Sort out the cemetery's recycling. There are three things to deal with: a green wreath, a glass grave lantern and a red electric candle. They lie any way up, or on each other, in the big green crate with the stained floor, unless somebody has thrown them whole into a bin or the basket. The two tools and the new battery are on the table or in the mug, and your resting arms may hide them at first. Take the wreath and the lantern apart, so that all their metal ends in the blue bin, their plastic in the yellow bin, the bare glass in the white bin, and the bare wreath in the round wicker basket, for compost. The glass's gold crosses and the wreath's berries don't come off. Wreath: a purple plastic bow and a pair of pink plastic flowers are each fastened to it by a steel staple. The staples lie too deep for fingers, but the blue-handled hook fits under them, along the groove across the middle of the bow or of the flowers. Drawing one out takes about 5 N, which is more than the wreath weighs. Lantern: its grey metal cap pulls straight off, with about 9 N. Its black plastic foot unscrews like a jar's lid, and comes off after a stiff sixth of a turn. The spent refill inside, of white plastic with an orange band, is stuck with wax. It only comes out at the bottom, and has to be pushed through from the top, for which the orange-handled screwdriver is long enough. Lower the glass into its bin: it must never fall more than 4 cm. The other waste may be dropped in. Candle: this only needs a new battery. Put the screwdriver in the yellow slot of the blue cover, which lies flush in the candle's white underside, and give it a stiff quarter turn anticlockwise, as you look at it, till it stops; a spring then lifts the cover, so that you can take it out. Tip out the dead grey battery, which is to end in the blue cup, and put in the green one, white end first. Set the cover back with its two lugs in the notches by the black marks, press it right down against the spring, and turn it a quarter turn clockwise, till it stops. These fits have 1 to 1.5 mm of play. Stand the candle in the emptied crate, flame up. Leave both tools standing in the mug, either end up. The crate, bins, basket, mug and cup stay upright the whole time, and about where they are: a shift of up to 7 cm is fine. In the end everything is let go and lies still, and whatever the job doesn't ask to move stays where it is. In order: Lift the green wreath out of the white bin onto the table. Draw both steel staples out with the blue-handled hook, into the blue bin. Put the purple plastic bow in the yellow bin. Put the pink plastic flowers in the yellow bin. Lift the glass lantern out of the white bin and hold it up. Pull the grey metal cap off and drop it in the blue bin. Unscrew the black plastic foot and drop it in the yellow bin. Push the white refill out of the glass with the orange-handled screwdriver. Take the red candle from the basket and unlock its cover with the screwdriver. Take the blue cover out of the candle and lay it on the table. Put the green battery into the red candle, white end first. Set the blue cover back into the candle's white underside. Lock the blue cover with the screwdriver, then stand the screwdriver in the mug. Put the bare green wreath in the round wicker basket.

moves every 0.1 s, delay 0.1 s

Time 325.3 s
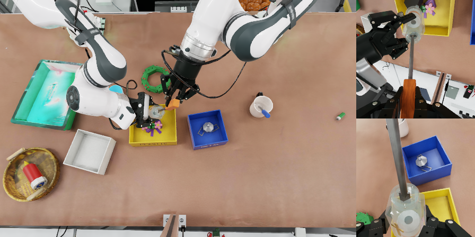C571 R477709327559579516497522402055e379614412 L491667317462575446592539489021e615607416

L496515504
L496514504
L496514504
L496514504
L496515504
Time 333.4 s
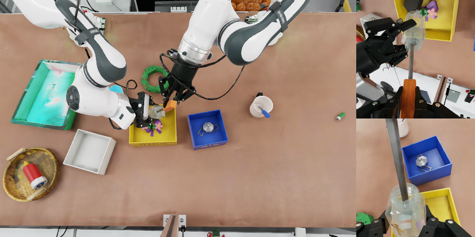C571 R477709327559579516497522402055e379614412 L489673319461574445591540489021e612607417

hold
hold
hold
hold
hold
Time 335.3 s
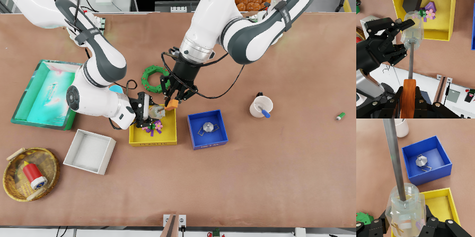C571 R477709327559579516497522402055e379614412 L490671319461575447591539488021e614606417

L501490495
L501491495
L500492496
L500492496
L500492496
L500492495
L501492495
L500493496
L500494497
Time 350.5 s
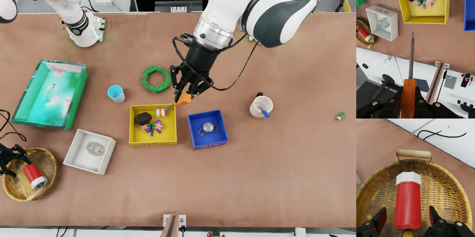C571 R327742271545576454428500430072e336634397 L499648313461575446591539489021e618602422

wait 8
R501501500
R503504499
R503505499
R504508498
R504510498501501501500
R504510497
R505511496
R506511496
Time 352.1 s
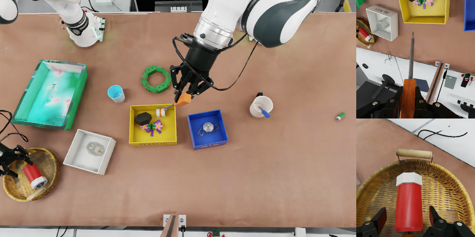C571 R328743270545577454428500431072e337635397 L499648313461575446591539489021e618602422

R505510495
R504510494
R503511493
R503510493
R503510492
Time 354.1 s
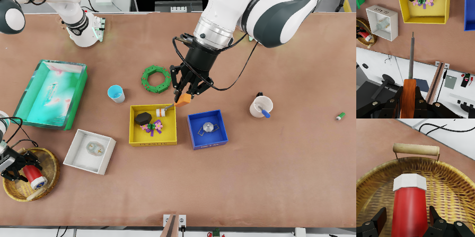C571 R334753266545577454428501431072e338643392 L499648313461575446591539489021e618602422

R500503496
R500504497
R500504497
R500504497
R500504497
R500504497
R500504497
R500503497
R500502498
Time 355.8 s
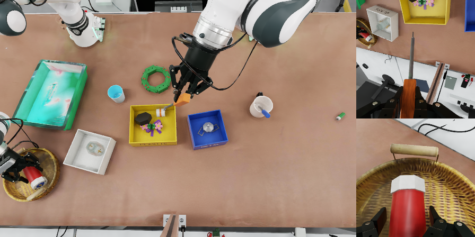C571 R334753264545577454428500431072e339644392 L498649314461575446591540490021e618602423

L496542534505488495490e478490525
L504544540504484493490e476485536
L516538543502479493490e477480549
L529527544500475494490e481477560
L540514543498471497490e488474569
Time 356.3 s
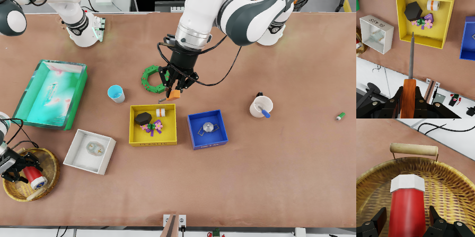C571 R334753264544577454428500431072e339644392 L492666326472582450593537507021e610602426

L550502542497469500490e497474574
L557491541497467504490e507475576
L562483541498466509490e518477574
L564478541499466513490e529480571
L566477541501467516490e538483565
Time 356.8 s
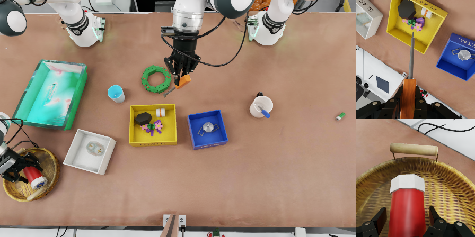C571 R334753264544577454428500431072e339644392 L501669341489580441583540539021e607596444

L565479540502468518490e545486558
L562482539504470520490e550490550
L557488538506473521490e552493541
L551493536508477520490e552496533
L545498532508480518490e548498526
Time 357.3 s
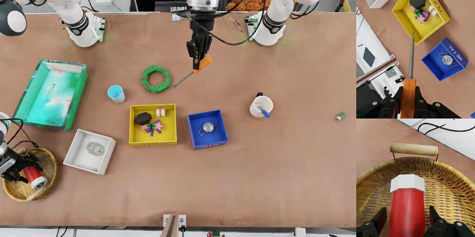C571 R334753264544577454428500431072e339644392 L516662352495579439553554565021e617592459

L537501528508484515490e542499520
L529503523507489511490e534500515
L523503517506494508490e526501512
L518503513505496505490
L516502510504497504490
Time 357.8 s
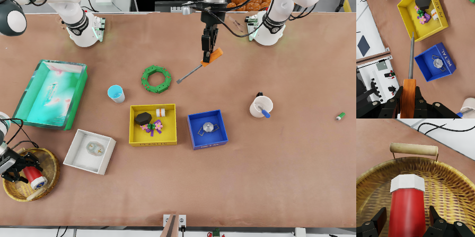C571 R334753264544577454428500431072e339644392 L523661357494581441536557574021e626591463

L515502510504498504490
L514501510504498504490
L514501510504498504490
L514501509504499503490
L514501509504499503490
L514501509504499503490
L514501509504499503490
L514501509504499503490
L514501509504499503490
L514500508503499503490
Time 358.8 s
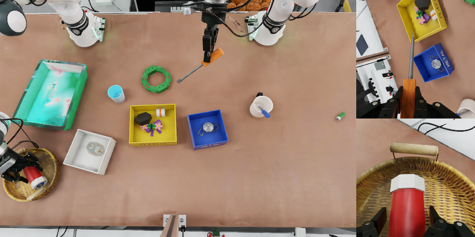C571 R334754264544577454428500431072e339644392 L524662358494582443534556576021e626591463

L511498506
L506498504
L502499503
hold
hold
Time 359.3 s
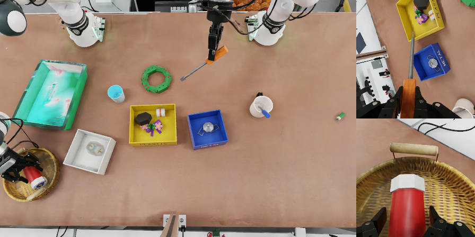C571 R334754264544577454428500431072e339644392 L528662360493582444531555577021e630591465

hold
hold
R500499501500500500460
R500499501500500500460
R500499501500500500460
R500499501500500500460
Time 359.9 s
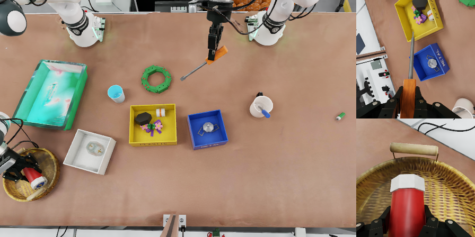C571 R334754264544577454428500431054e339644392 L528662360493583444532555577021e630591465

R500500501500500500460
R500500501500500500460
R500500501500500500460
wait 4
R500487501
R500474501
R500454501
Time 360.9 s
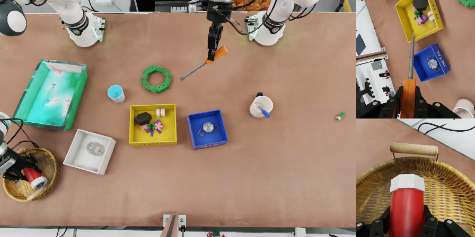C571 R334753264544577454428500431053e339643392 L527662360492583444532555577021e630591465

R501438501
R507431506500499500490
R513432511501497499490
R525443520501494498490
R534453526502491497490
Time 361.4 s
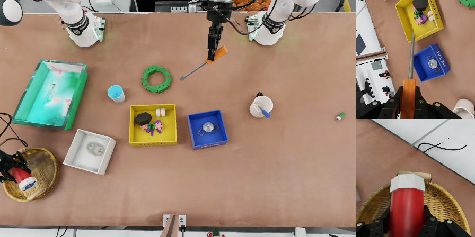C571 R335733263546576454429500430053e340635396 L527662360492583444532555577021e630591465

R541467529502490496490
R544476530501489496490
R544481529501488496490
R546484528499487495490
R546484528499486495490
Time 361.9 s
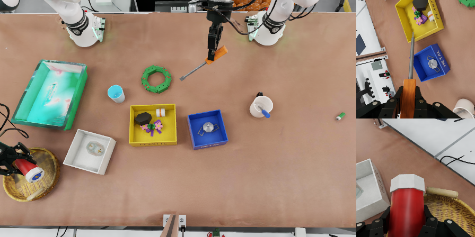C571 R349723271555575463438507422053e343626401 L527662360492583444532555577021e630591465

R546484527498486495490
R546484527498487494490
R546485527497487494490
R546485527497487493490
R547486527497487492490
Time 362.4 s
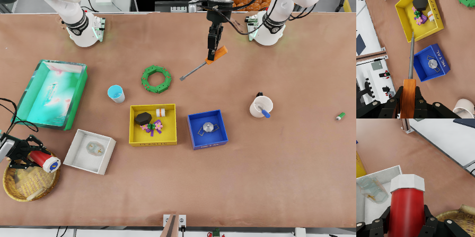C571 R365720280565571474452512413053e345622403 L527662360492583444532555577021e630591465

R547486526496487491490
R547486525496488491490
R547486525496488490490
R548486524496489490490
R548485523496489489490
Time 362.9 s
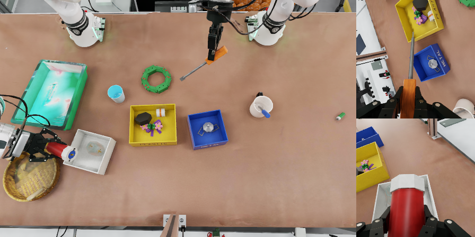C571 R381720290574567487469516406053e347620404 L527662360492583444532555577021e630591465

R548485523495489489490
R548485523495489489490
R548486522495490489490
R548486522496490488490
R549487522496490488490
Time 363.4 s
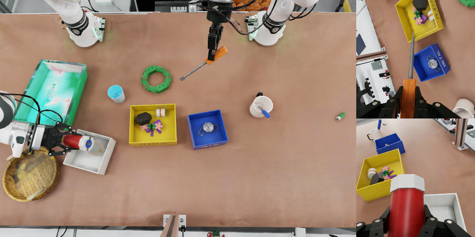C571 R398719299581559499485518403053e348620404 L527662360492583444532555577021e630591465

R549488521496490488490
R550489520496491488490
R551491519496491487490
R550492518496491487490
R550493517496491486490
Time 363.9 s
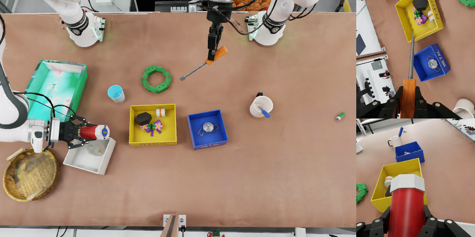C571 R414717309585551511502519402053e350620404 L527662360492583444532555577021e630591465

R550493516496491486490
R550493516496492485490
R551493515497492485490
R551493515497492485490
R551493515497492485490
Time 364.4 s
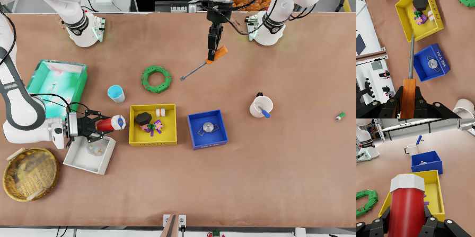C571 R430718318588542523517517403053e353623401 L527662360492583444532555577021e630591465

R551492514497492485490
R551492512497492484490
R551491510497493484490e503524483
R552492509498493483490
R552493509498493483490
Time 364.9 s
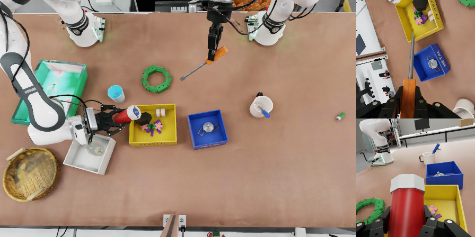C571 R446719328588533535532514406053e356627397 L527662360492583444532555577021e630591465

R550494510498493483490
R550495510498493483490
R550495510498493483490
R550495510498494483490
R548493509499494484490
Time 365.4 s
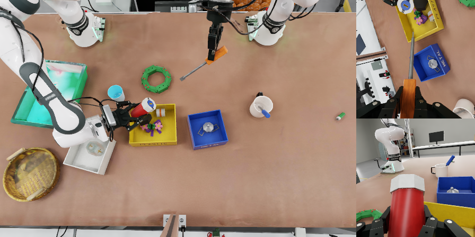C571 R463720336587521545544510411053e359635392 L527662360492583444532555577021e630591465

R544491507499496485490
R538489504499497487490
R532488501499498488490
R522487497499500490490
R522479498499501491490
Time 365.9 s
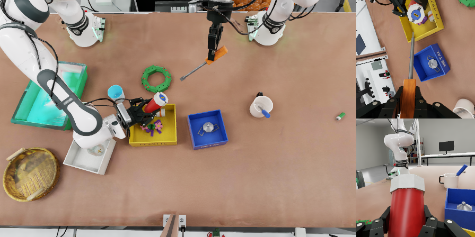C571 R476721343584513552552506415053e364642389 L527662360492583444532555577021e630591465

R525471500499501492490
R522472499499502492490
R518476497499502493490
R512482494499503494490
R509485492499504495490
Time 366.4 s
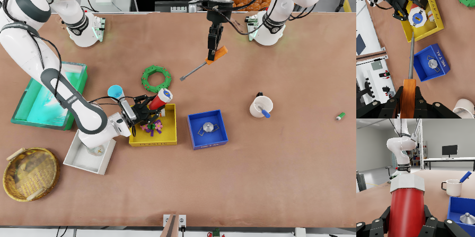C571 R480717345583510554554503416053e365643389 L527662360492583444532555577021e630591465

R508485492500504495490
R508485492500504495490
R508485492500504495490
R508485492500504495490
R508485492500504495490
R506488494499503496490
R504492496499502497490
R502496498
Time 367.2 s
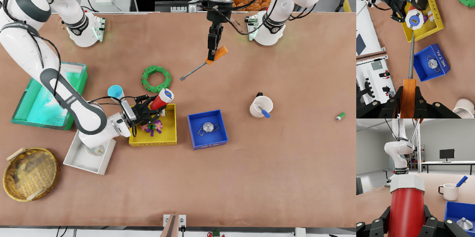C571 R482714343585507552552502415053e366643389 L527662360492583444532555577021e630591465

R501498498
hold
hold
hold
hold
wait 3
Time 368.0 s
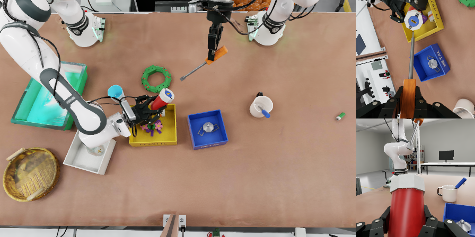C571 R482714343585506552552501414053e366643389 L527662360492583444532555577021e630591465

hold
L497502502504494502490
L495503504508488505490
L493504505512483507490
L490503503513479507490
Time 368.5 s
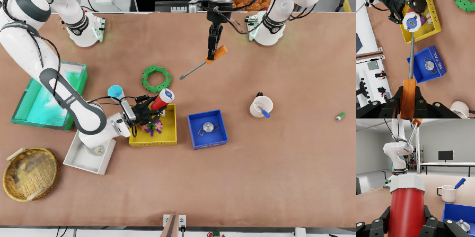C571 R483713343586507551551501414053e365642389 L527663362492585448526552581021e629591465

L487503501514478507490
L483504499515477507490
L481507498515477507490
L481508496515477507490
L481508496515477507490
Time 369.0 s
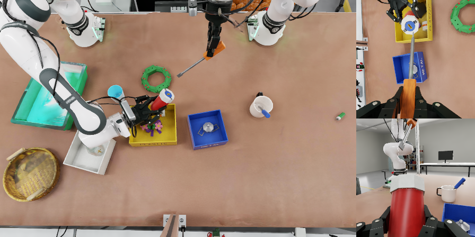C571 R482713342586506551551501414053e365642389 L525664366492592462500538593021e627591463

L482507496515477506490
L483507496516477506490
L484507497516477506490
L484507497516477506490
L484507497516477506490
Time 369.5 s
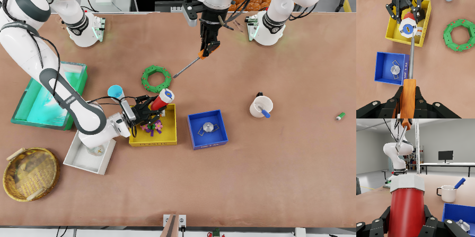C571 R482713343586506551551501414053e365642389 L521666368489597478472518594021e621591459

L483510496514479505490
L483513494513481504490
L486512493509486502490
L487513491506491500490
L488512491504494499490
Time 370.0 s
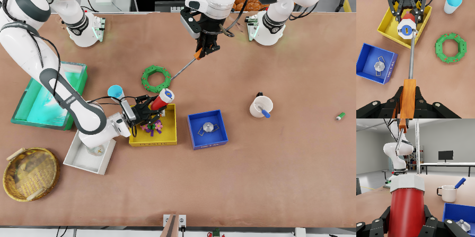C571 R482714343586506551551501414053e365642389 L518669369483598490453501588021e618592456

L488512490502496498490
L488512489502496498490
L487512489501496499490
L486512488501497499490
L487512489501497499490
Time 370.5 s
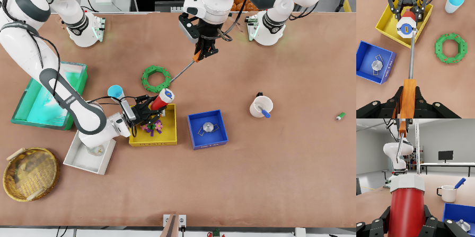C571 R482713343586506551551501414053e365642389 L517672369484598492451499587021e616592454

L488510490501497499490
L489507491501497499490
L490505491501497499490
L490504492501497499490
L490504492501497499490
